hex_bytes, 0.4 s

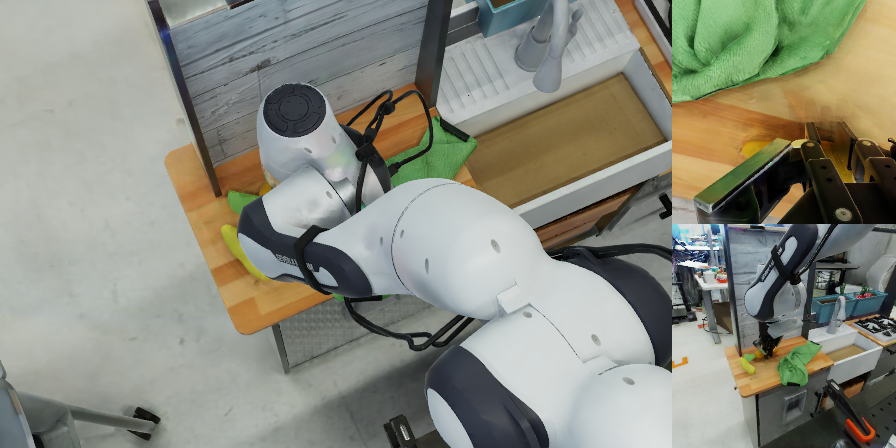R -42 1377 435, -1 100 0, -76 -1 -65, 17. Camera 1404, 1 96 28, 100 -1 0

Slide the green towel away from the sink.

A5155A75C7F07F5A5FA12
